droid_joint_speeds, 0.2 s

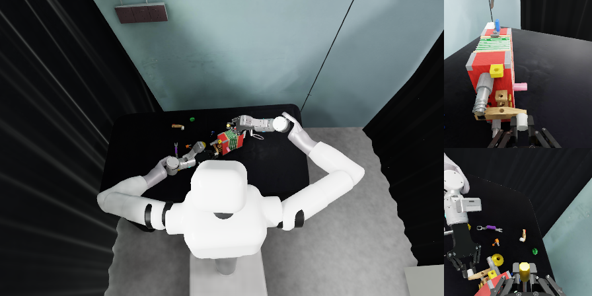R joints 87 62 -90 -102 49 -2 35, 464 -32 308, 27 86 -43, 88 -4 47, 13. L joints -44 55 77 -100 -48 -2 -15, 417 41 91, 44 -82 -38, -88 -47 0, 16. Camera -193 4 1278, 48 0 -88, 0 -100 0

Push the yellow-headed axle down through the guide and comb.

[-0.34, -0.06, 0.31, -0.10, 0.52, 0.32, -0.22, 1.00, 0.00, 0.00, 0.00, 0.00, 0.00, 0.00, 0.00, 1.00]
